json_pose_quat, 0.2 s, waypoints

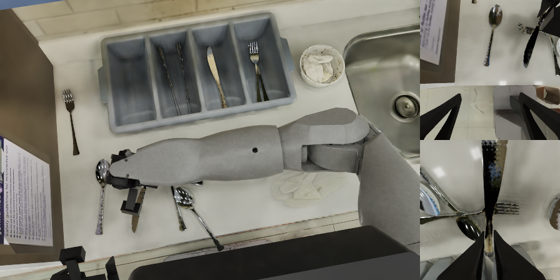R 396 163 56, 17 -9 -98, 35 93 -3, 15. L 186 303 110, 57 -1 -82, 1 -100 1, 89. Camera 177 33 991, 29 -5 -96, -16 -99 0
{"right": {"position": [0.396, 0.163, 0.056], "rotation": [0.092, 0.178, 0.979, -0.031], "gripper": 0.015}, "left": {"position": [0.186, 0.303, 0.110], "rotation": [0.004, 0.955, 0.004, 0.298], "gripper": 0.089}}

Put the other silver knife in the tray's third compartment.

{"right": {"position": [0.394, 0.164, 0.084], "rotation": [0.114, 0.175, 0.978, -0.029], "gripper": 0.000}}
